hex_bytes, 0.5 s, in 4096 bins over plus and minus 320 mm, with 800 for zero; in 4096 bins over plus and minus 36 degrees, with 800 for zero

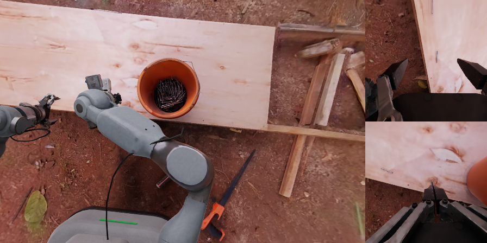R -274 1003 158, -4 98 21, 98 0 20, 3. L -518 1027 119, 6 97 23, 24 -24 94, 91. Camera 1166, 0 100 7, 100 0 0

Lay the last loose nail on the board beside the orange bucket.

784824AA97F9803808FFF8008008008008008001C2
